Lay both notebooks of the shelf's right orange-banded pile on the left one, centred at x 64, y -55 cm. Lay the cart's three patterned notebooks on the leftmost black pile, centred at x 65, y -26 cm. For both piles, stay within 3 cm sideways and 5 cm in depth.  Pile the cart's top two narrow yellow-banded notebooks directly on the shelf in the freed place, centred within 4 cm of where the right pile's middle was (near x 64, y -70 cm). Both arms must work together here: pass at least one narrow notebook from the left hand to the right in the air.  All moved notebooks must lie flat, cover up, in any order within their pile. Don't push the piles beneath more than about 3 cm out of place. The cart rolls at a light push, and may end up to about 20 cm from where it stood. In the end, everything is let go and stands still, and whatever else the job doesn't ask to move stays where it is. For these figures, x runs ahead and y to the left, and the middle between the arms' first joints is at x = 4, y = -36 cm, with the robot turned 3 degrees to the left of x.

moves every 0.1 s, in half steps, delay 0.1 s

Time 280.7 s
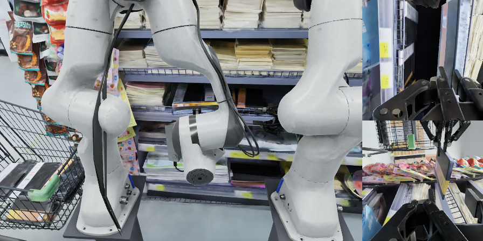C537 R559644442401497514504400508046e595532429 L507638444501512599499401512013e468523412

L553520496502536502490
L534516498502524502490
L528514499502520500490
L526512499502518500490
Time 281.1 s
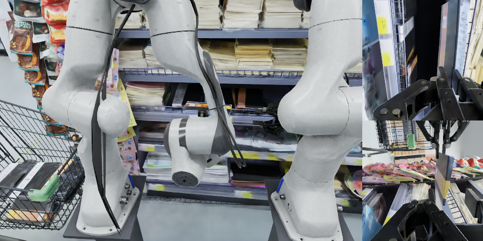C537 R559644442401497514504400508046e595532429 L516640443522510597502400510013e469524413

L526512499500516500490
L524512499500516500490
L522512499500514500490
L522510501502514500490
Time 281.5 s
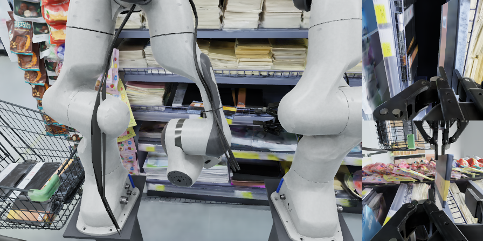C537 R559643442401497514504400508046e595531428 L520641443530509595503400509013e469524413

L520510500502514500490
L516508500500510500490
L510508499500506500490e509500493
L506506501
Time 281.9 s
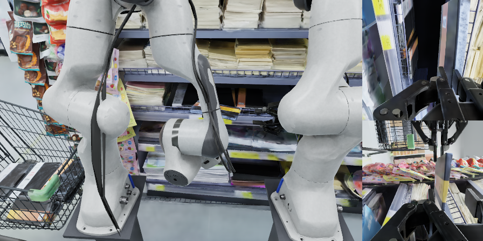C537 R559643442401497514504400508046e595531428 L522642443536509593504400508013e469524413

L504504500
L504502502
L504502502
L504502502
